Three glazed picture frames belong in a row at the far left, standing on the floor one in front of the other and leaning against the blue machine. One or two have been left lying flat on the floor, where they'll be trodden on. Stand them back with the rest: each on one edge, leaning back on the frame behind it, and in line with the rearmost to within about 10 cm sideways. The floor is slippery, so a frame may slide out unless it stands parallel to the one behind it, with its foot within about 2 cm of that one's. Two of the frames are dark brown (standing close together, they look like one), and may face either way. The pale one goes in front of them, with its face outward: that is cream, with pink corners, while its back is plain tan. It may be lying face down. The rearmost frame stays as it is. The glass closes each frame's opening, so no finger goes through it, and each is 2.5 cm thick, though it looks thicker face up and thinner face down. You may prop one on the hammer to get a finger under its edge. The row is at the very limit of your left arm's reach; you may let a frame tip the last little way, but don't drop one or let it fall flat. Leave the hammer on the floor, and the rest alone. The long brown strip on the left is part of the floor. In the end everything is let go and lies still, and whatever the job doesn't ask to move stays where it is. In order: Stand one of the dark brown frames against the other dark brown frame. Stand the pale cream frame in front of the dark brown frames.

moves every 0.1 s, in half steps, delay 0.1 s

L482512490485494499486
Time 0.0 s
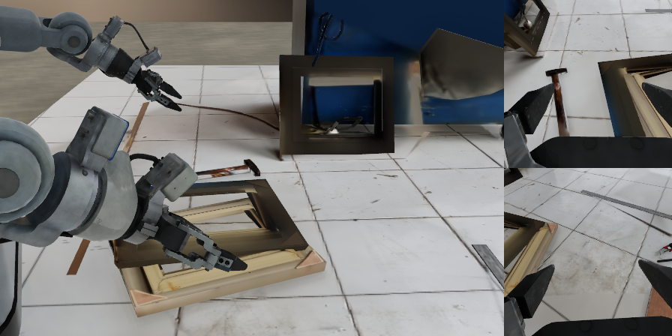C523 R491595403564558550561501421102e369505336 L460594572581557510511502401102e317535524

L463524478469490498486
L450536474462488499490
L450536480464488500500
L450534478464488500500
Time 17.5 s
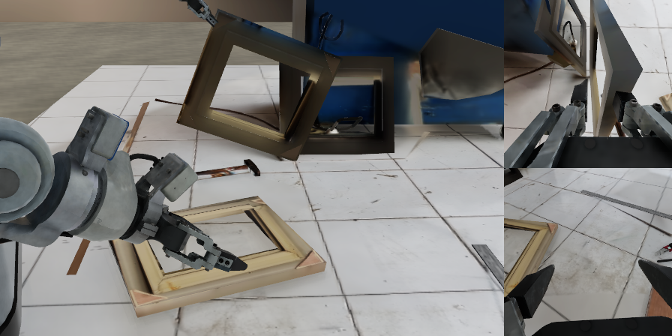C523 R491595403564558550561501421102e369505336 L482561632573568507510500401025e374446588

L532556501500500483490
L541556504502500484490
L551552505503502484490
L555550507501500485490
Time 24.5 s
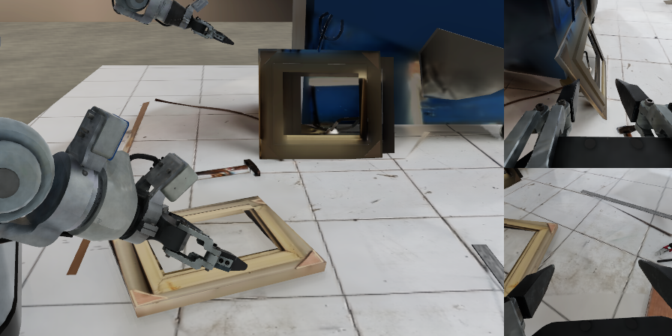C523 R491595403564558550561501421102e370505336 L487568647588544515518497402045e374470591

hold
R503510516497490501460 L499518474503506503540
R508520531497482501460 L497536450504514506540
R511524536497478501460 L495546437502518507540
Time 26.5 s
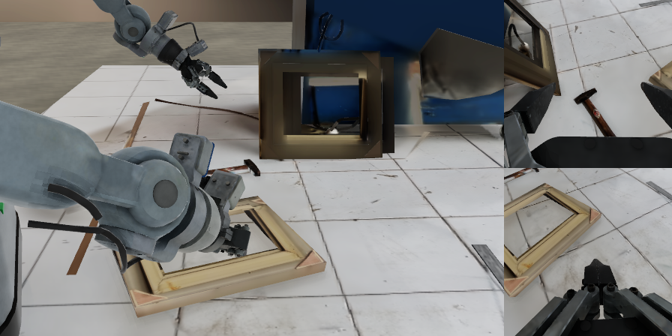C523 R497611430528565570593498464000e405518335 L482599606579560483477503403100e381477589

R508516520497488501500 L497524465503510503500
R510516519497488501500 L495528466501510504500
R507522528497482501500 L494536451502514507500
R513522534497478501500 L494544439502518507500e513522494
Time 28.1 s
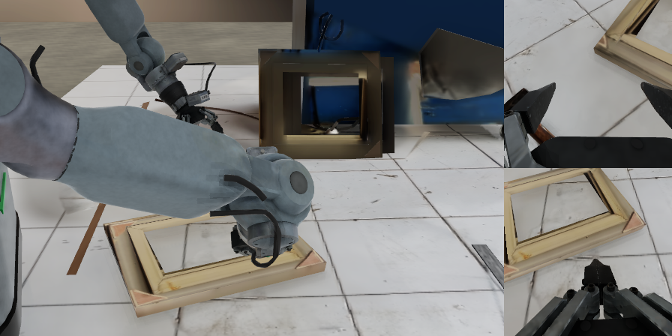C523 R503625452491571570599501512000e436532356 L477626569558572461443501418100e394489584

R510516519498488499500 L496526469502510505500
R509522518496488501500 L493530472502508505500
R505534527495482502500 L495542460502512505500
R510532538497482501500 L498548451502514505500
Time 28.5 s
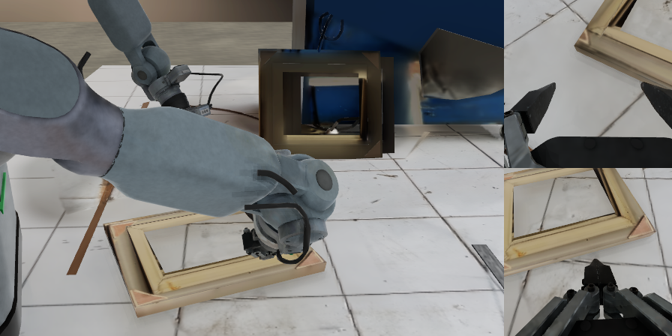C523 R504630458482572567597501524000e444535365 L476633560552574457436500423100e399494581

R508524520497488501500 L497532471501508504500e509526486
R504530508 L500530489e500530487
R501534504 L506532496500500500500
R498532506 L505532493
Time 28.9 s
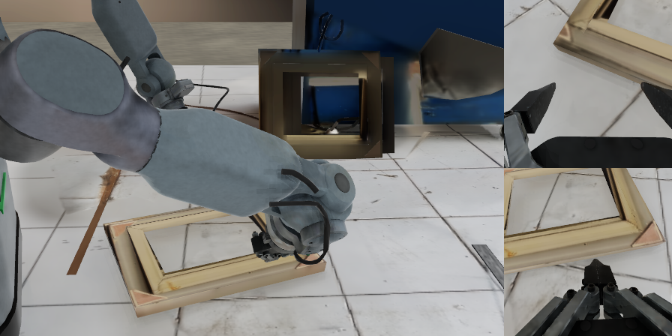C523 R505635462479573565596502529000e449536374 L476641555548576455433499426100e402499577

R501526504498498499500 L506524496502502501500
R501520504 L506518500
R501516504 L507514498
R499516502 L503514499
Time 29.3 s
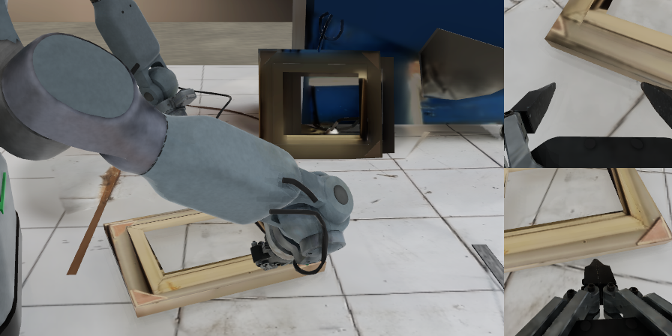C523 R505639463478573565595502530000e450537377 L476645554547576456432499426100e404504574

R501516503 L503514497
R499514502 L505514498
R499514502499498502500 L505512498
R499508502 L504506501
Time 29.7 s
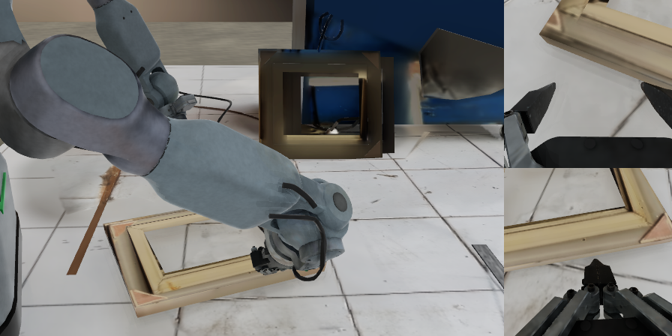C523 R505642464478573564595502530000e451538380 L477648554547576456432499426100e405507572

hold
L504498501
L504498499
L504498499
hold
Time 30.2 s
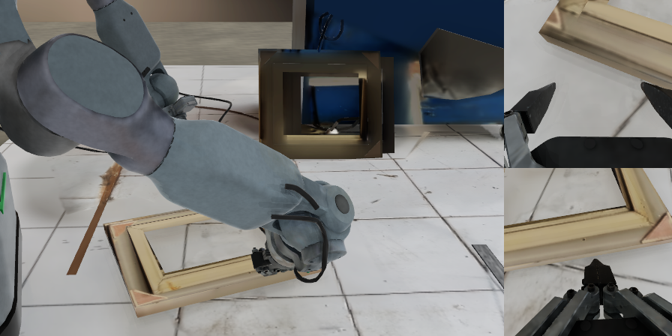C523 R505642464477573564595503531000e451538381 L477648554547576456432499426100e405508572

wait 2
R500512500 L500508500
R497522501 L498516499
R496528501 L497522501
R497530501 L497524503
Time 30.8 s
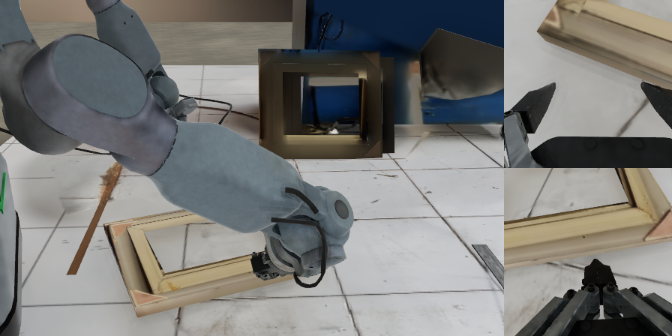C523 R504646464477573564595503531000e452538384 L477651553547576455432499426100e405510570

R499528504 L499524504
R498528506 L499524504
R493516514 L506516489500502500500
R489504526 L509510474
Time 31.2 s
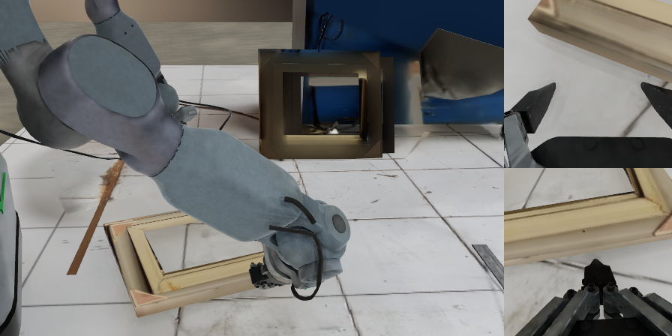C523 R504651465477573564595503531000e453539388 L477655553547576455432499427100e406515567

R487494531503498499500 L509502463496502501500
R487490531504496499500 L503500456493504502500e494508498
R489488532506496500500 L503496455494506500500e494506498
R487488536506496500500 L505494449492504499500
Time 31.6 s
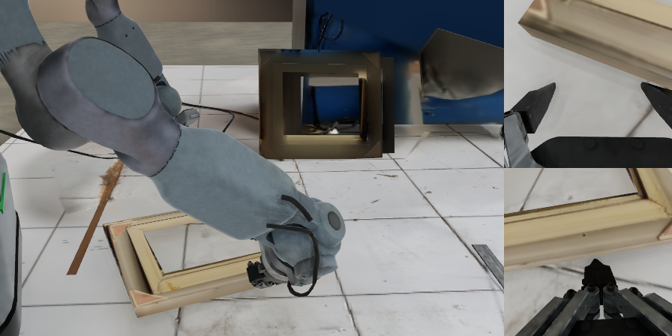C523 R503651467477574563595503531000e452539389 L478656550546576455431498428100e405516566

R486488533506496500500 L497494448491502497500
R484488533506496500500 L491494448489502494500
R482488532508494501500 L476492441487502493500
R481488529508492503500 L473490439487500493500
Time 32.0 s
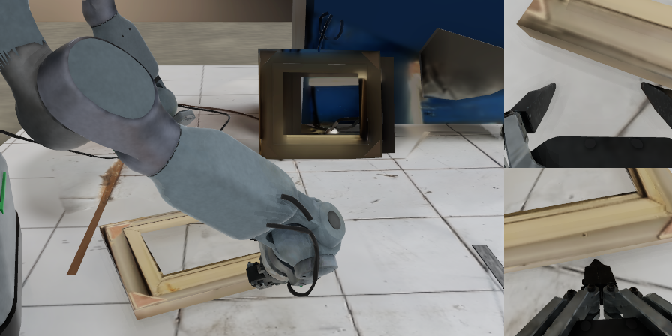C523 R502651466477574563595502532000e453539389 L474656549548575454432498427100e402516568

R480490527506492502500 L466490435486498491500
R479488531506492500500 L461490435487498489500e456506516
R475490529506490500500 L455488431485498488500e449510514
R474490527506488502500 L458486432483494488500
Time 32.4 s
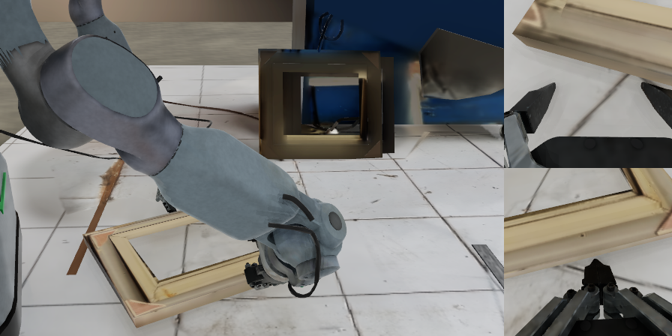C523 R500651466474574562593503536000e453539389 L464656544553570452434499425101e395516571

R472492524506488502500 L457486430484494486500
R472492526506490502500 L456484431486496486500
R467494527504490501500 L455486431486496486500e444518501
R467494527504490501500 L459484435486496486500e437524497
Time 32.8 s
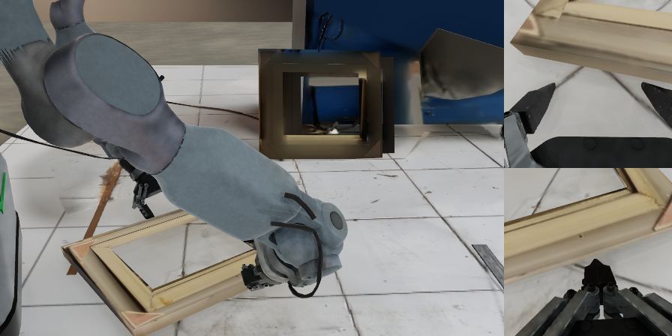C523 R498651465470574560591503541000e454539390 L452656536560563450437499423101e386518572

R474492527506492502500 L485484452489494490500
R472494524506492502500 L493484455491496490500
R470494523505492504500 L491482452489496490500
R472494524503492503500 L488482451489498490500e463518491
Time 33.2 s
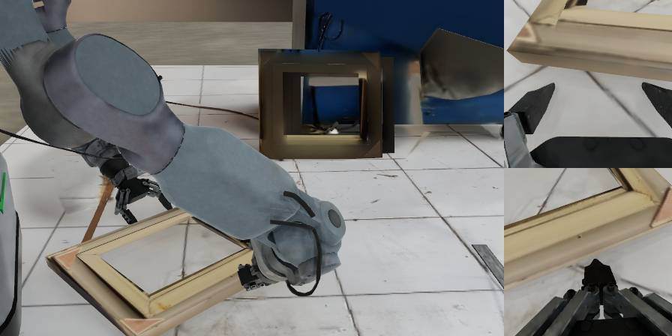C523 R496651465468574559590504544000e453539390 L445655531564558450440498420102e377521572

R474494527504494501500 L496482456491498490500e461518490
R474494527506494502500 L504482465493496491500
R473494522506494502500 L508482467493496491500
R474496520503494503500 L510482465493498491500
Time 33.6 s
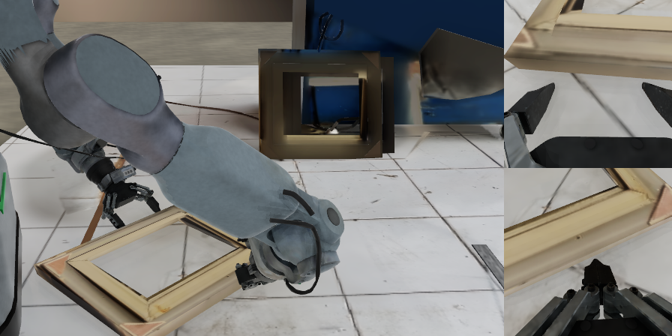C523 R494651466467574559589503546000e453539390 L440655528567555450441499419102e371523570

R475496523503494503500 L515482469492498493500e476512489
R477496522504494501500 L517482470492498493500e470514489
R475494523506494502500 L518482474494496492500
R472494524505494504500 L514482473494498492500
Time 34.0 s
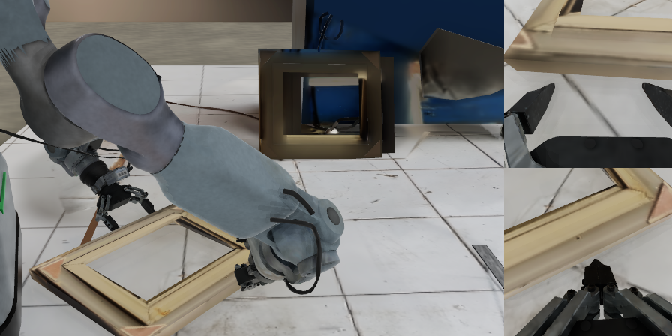C523 R494651466466574558588503547000e453539390 L438655526568554450442498419102e367524569

R472496524503496503500 L516482474494498492500
R477496524504496501500 L521482478494500494500e486508493
R479494524506496502500 L524482479494500494500e487508493
R477496522505496504500 L529482485496498494500
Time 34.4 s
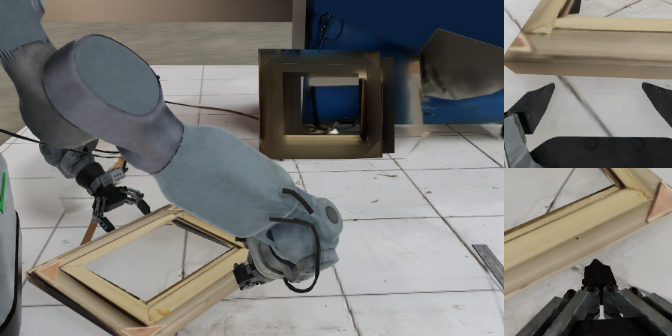C523 R494651466466574558588503547000e453539390 L437655525568553449441498419102e364525568

R476496521505496504500 L527482484496498494500
R477494522505496504500 L528482482496498494500
R479494524504496501500 L528482482496498494500
R479494524 L528482482496498494500
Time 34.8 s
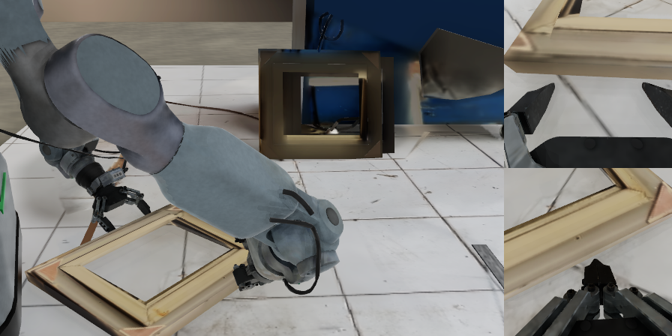C523 R493651466466574558588504548000e453539390 L437655525568553449441498419102e364525568

R479494524506496502500 L528482482496498494500
R476496521505496504500 L528482482496500494500
R477496522505496504500 L528482482496500494500
R479496524505496504500 L528482482496500494500
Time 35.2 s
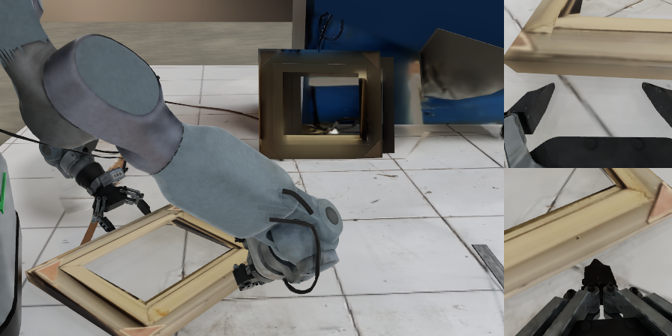C523 R493651466466574558588503548000e453539390 L437655525568553449442498419102e364525568

R479494524 L528482482496498494500
R479494524 L528482482496498494500
R479494524 L528482482496500494500
R473494529 L531472479485500501500
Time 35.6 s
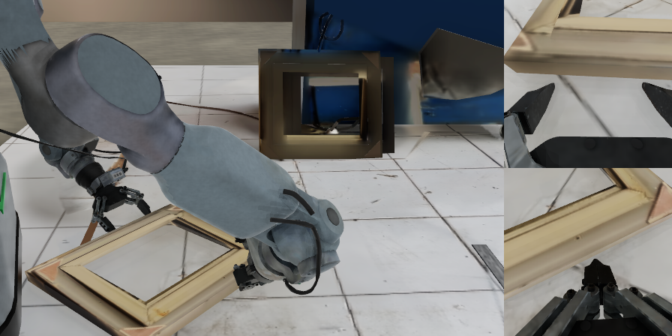C523 R493651466465574558588503548000e453539390 L437655525568553449442498419102e364525569

R467492533505496504500 L535464474476500507500
R470492532505496504500 L538462475477504511500
R471494528505496504500 L543462475478508515500e504494506
R471494528505496504500 L546464472479514512500e511502498
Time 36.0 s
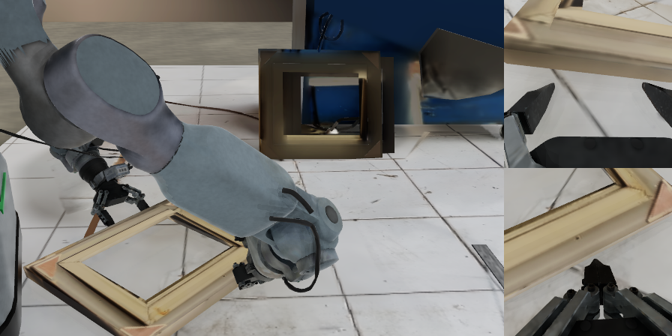C523 R493651466466574558588504548000e453539390 L435652523558555440440478423102e365524570

R471494528505496504500 L549466475480514508500
R474494527506496502500 L550472478482516504500
R477494524506496502500 L555474483483518500500
R483494519504498501500 L544474490485516501500
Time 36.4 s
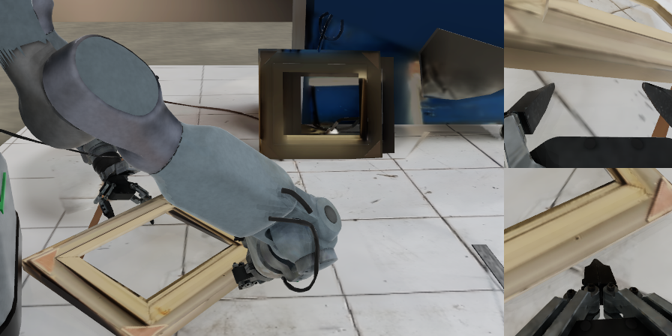C523 R493651467466574558588503547000e453539390 L435650520542551425432463436102e370525569

R490496516 L537472498486510504500
R498496512504500501500 L527468503487508508500
R507498505503502499500 L515466505486508510500
R507496505 L518454502483500517500e506496502
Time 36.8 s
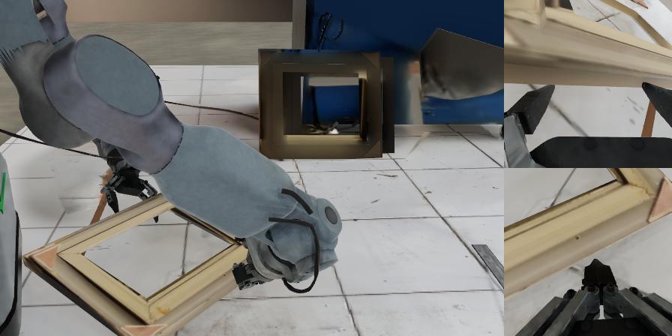C523 R494651467466574559588503547000e453539390 L437644520533545417430452446102e376526567

R506498502 L517446500481492525500
R504498501 L524440493481486525500
R504500501 L525442490482486526500
R504500501 L529442485482488526500
